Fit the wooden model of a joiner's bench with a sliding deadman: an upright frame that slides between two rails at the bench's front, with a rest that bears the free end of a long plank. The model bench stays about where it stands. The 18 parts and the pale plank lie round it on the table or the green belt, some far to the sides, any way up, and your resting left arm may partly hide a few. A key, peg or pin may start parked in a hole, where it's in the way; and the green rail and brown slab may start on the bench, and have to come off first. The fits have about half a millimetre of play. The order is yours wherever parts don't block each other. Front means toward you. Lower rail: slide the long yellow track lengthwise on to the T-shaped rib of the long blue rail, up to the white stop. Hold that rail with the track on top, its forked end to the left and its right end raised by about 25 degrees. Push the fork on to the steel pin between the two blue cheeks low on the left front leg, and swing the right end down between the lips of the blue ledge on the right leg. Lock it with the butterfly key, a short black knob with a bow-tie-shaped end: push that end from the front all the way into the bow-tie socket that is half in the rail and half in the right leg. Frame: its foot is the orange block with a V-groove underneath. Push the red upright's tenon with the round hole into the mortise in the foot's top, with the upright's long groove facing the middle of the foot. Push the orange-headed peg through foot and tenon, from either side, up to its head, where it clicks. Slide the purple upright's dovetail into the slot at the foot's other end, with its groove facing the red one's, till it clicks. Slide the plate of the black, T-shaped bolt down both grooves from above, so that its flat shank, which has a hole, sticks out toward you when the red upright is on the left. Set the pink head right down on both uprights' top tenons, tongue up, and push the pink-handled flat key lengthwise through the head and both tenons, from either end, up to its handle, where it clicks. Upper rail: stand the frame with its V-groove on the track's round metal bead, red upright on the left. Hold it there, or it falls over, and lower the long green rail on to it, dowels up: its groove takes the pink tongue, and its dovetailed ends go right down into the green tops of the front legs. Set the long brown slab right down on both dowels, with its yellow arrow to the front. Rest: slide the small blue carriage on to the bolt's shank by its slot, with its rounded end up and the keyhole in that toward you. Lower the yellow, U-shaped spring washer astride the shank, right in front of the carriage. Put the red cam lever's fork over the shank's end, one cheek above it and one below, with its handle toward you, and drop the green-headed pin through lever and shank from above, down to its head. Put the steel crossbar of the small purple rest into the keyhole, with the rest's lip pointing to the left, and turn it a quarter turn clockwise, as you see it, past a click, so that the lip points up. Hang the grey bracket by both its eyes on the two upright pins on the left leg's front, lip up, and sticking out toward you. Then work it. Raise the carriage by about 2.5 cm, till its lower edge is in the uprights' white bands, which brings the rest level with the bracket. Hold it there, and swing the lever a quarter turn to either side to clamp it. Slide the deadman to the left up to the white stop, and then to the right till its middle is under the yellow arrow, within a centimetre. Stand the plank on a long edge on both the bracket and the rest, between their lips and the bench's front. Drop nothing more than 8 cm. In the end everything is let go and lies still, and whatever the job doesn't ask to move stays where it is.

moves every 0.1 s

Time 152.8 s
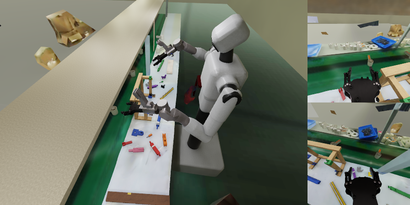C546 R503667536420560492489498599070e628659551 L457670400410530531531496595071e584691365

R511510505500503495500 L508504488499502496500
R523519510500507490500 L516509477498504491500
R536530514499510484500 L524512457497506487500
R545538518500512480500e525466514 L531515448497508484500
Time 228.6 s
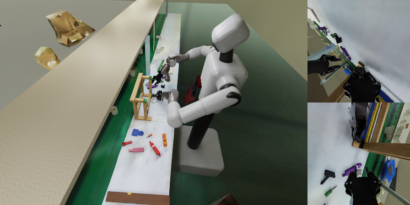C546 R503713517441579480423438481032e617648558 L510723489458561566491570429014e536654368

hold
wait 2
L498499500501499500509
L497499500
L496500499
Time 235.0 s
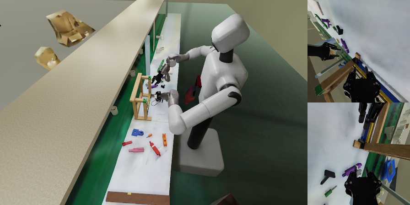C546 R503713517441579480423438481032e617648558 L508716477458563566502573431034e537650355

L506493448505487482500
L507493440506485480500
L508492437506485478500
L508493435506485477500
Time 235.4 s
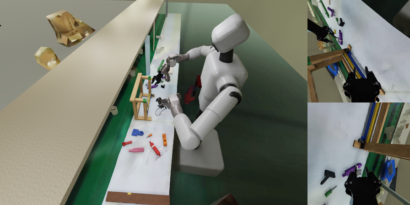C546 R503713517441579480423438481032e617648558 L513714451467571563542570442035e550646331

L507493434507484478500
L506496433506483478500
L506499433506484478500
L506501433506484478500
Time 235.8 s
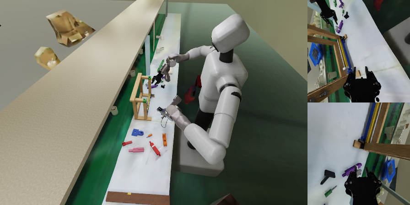C546 R503713517441579480423438481032e617648558 L517712425478573564574555462035e567637314

L505505432505483478500
L505508431505484478500
L505509431505484479500
L505510431504483478500
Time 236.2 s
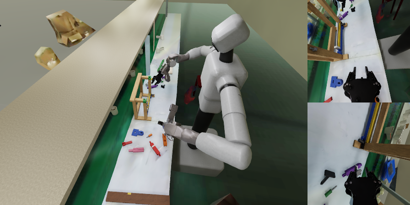C546 R503713517441579480423438481032e617648558 L521714399488573567595529485035e582627306

L506511432504484478500
L504511441504486482500
L504510450503488485500
L504507467502493489500
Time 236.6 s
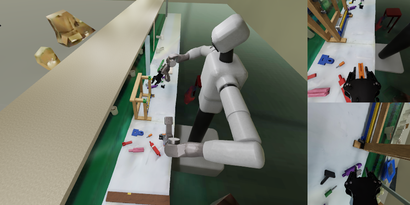C546 R503713517441579480423438481032e617648558 L523718378495571570600504503035e588622305

L502505477501495493500
L500503490500497497500
L500502495
hold
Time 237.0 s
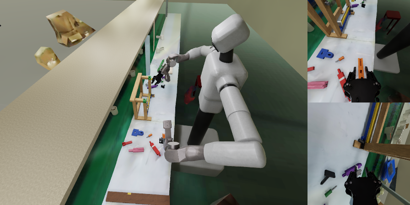C546 R503713517441579480423438481032e617648558 L524718374495571570600500507035e588622305

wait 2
L500506506
L500511511
L502512514
L502508508
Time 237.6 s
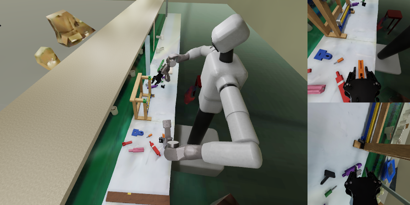C546 R503713517441579480423438481032e617648558 L523722377495571570600500507035e586624305

L501506507
L500507507
L501507507
L501507505
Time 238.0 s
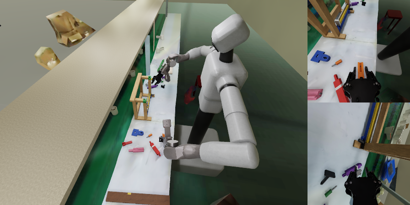C546 R503713517441579480423438481032e617648558 L523724380495571570600500507035e585626305

L500506505
L500506505
L500506505
L500504503
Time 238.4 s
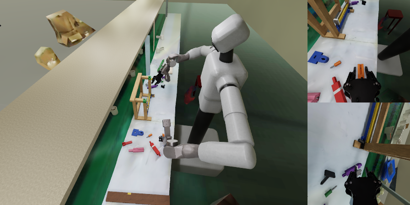C546 R503713517441579480423438481032e617648558 L523726382495571570600500507035e584627306

L500502501
L500501500500500500465
L500501500500500500465
L500501500500500500477
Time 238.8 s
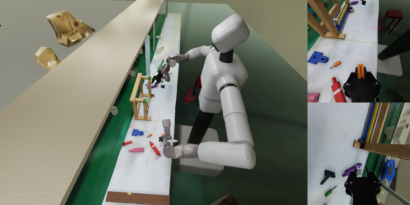C546 R503713517441579480423438481032e617648558 L523726382495571570600500507022e584627306

L500501500500500500480
L500501500500500500480
L500501500500500500480
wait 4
L500490500
L500480499
L498472502
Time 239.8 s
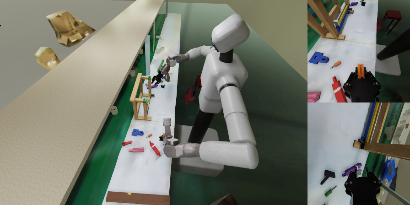C546 R503713517441579480423438481032e617648558 L524722382496571570600499507022e585625305

L496472505
L495482518501497501490
L494492529500495501490
L496497545501494501490
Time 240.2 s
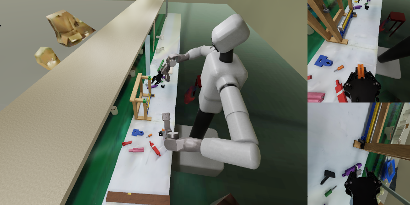C546 R503713517441579480423438481032e617648558 L522718389491572569599500513022e585625306

L495497556502492501490
L496498564501492500490
L496499568501491500490
L496498571502491500490
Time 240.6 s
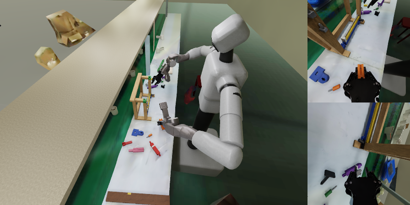C546 R503713517441579480423438481032e617648558 L518719413479572566596501529022e575635310

L497498571502491500490
L496497571502491500490
L497498571502491500490
L496498566502492500490
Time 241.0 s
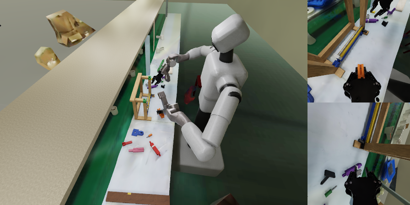C546 R503713517441579480423438481032e617648558 L516719440469571563590501543022e561651324

L496498561501492500490
L496498550501493500490
L498498543502495500490
L497507524501497500490
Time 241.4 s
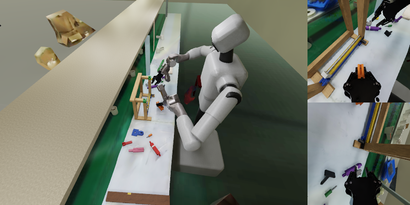C546 R503713517441579480423438481032e617648558 L514720459463571560586501551022e554664340

L499514511
L499514501
L501510500
L500504501
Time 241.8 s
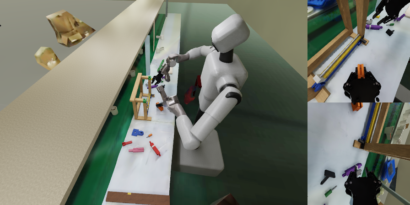C546 R503713517441579480423438481032e617648558 L514724460463571560586501552022e554666342

hold
hold
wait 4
L500501500
L500504500499499499490
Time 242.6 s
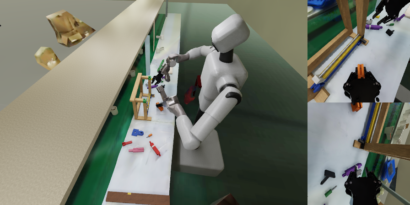C546 R503713517441579480423438481032e617648558 L514725460463571560586500552022e554666343

L501506500
L501506500
L499503499
L500502499
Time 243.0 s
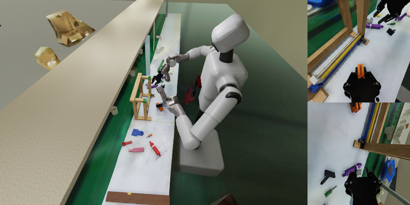C546 R503713517441579480423438481032e617648558 L514726460463571560585500552022e554667343

L501502499
L501502499
L501502499
L501502499
L501502499
L500500500
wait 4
L500500500500500500515
L500500500500500500515
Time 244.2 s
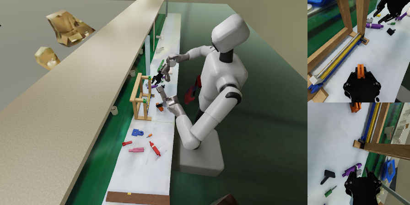C546 R503713517441579480423438481032e617648558 L514726460463572559585500552028e554667344

L500500500500500500513
hold
hold
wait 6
L503493494
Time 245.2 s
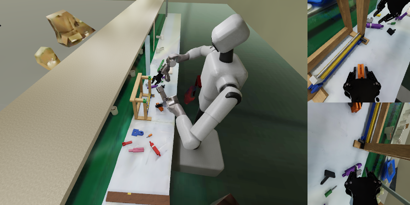C546 R503713517441579480423438481032e617648558 L514726460464572560585500552035e554666343

L507486488
L509482483
L510479482
L503485477504499500500
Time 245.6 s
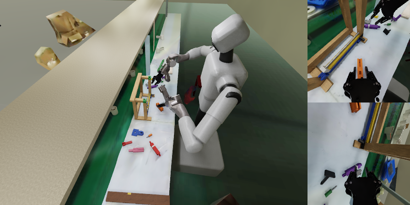C546 R503713517441579480423438481032e617648558 L518719454464571561585499552035e557663336

L496492473508498499500
L491499462510496498500
L490498456513495499500
L488499443514494499500
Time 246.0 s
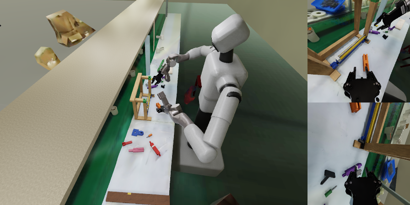C546 R503713517441579480423438481032e617648558 L515716440462559572583487554035e567654321

L488500435515495498500
L487503431512495499500
L488505430509495500500
L492507430504496501500
